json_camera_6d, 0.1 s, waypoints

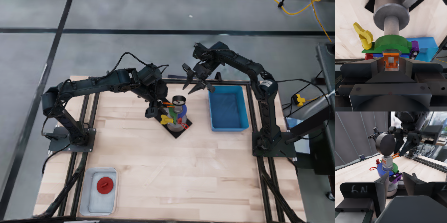R 89 -97 933, -68 73 4, -70 -66 29, 29. L -13 -34 902, 63 38 68, 9 -91 42, 23. Camera 1031, 1 -42 -91
{"right": {"position": [0.089, -0.097, 0.933], "rotation": [-0.241, -0.174, -0.955, -0.695, -0.655, 0.295], "gripper": 0.029}, "left": {"position": [-0.013, -0.034, 0.902], "rotation": [-0.771, 0.199, 0.604, 0.092, -0.905, 0.415], "gripper": 0.023}}

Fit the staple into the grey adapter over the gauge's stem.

{"right": {"position": [0.089, -0.096, 0.933], "rotation": [-0.244, -0.179, -0.953, -0.685, -0.664, 0.300], "gripper": 0.028}, "left": {"position": [-0.008, -0.034, 0.902], "rotation": [-0.774, 0.212, 0.597, 0.084, -0.900, 0.429], "gripper": 0.000}}
